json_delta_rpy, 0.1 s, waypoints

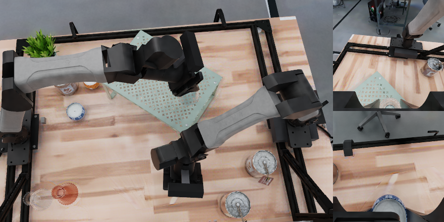R -169 -68 59, -53 9 -84, 10 99 5, 60. L 65 -111 255, 11 -82 -56, -99 -15 2, 38. Camera -267 -17 993, 32 -2 -95, -5 -100 0

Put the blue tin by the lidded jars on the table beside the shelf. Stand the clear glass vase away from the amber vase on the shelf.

{"right": {"position": {"x": -5.0, "y": 68.4, "z": -15.9}, "rotation": {"roll": -2.1, "pitch": 0.0, "yaw": -6.5}, "grip": 0.74}, "left": {"position": {"x": 0.4, "y": -7.4, "z": -10.3}, "rotation": {"roll": -1.6, "pitch": -1.3, "yaw": -3.0}, "grip": 0.43}}
